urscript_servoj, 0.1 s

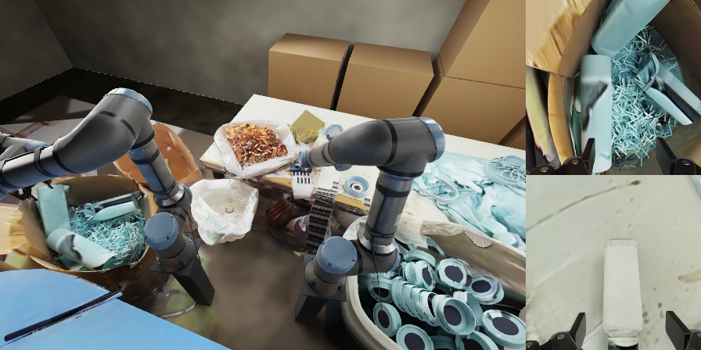R joints -75 -108 -121 -23 62 56, 601 -418 75, 38 -39 -84, -72 -70 0, 79. L joints 6 -93 -107 -60 86 21, 90 854 202, 5 17 -98, 97 -26 1, 62. Camera -351 -112 952, 66 10 -74, 15 -99 0
servoj([-1.3167, -1.8779, -2.1193, -0.4056, 1.0741, 0.9726]) # right
rq_move(25) # right
servoj([0.1127, -1.6297, -1.8688, -1.0523, 1.5060, 0.3633]) # left
rq_move(74) # left

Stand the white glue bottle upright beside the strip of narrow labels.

servoj([-1.3461, -1.9501, -2.0992, -0.3380, 1.0842, 0.9407]) # right
rq_move(23) # right
